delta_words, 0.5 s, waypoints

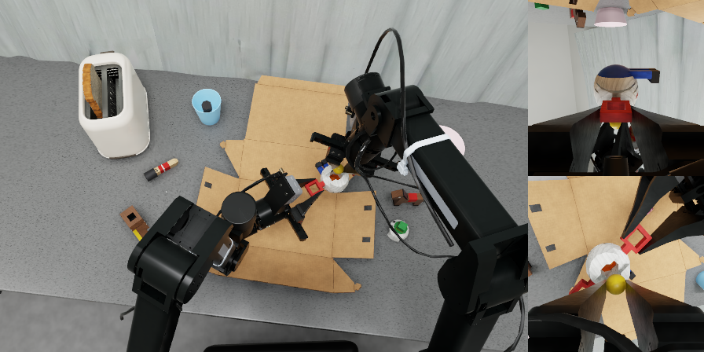R 158 729 335, -20 98 7, -94 -21 28, 21. L 112 775 309, 88 5 48, -48 -1 88, 29. Camera 956, 1 92 40, 100 -1 0

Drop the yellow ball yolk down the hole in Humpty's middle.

R right 1 down 12 away 1 tipnear 1 close 21 L right 0 tipaway 0 close 29
